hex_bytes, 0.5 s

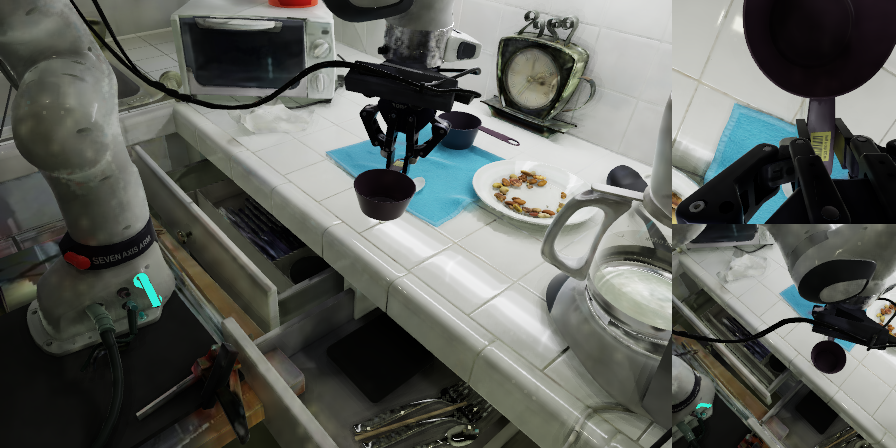R 99 388 665, -4 100 1, -92 -4 39, 23. Camera 691, 0 60 80, 100 -1 0

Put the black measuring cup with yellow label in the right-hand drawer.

E6B5907DA7FC80D830FFF
